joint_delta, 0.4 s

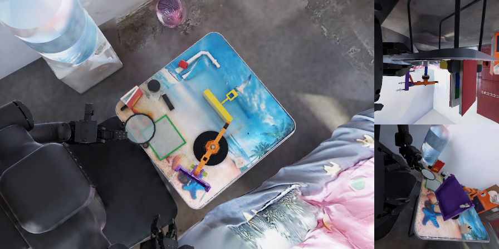R joints -36 -85 136 -115 -75 -46 14, 127 -247 149, 50 71 -49, 37 -69 -62, 59. L joints 27 19 -22 -61 83 11 -62, 190 118 2, 77 -64 0, 1 0 100, 24. Camera 313 -153 1497, 7 9 -99, 78 -62 0

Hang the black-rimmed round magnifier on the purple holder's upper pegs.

R500500500500500500500501 L492495497499498502508496
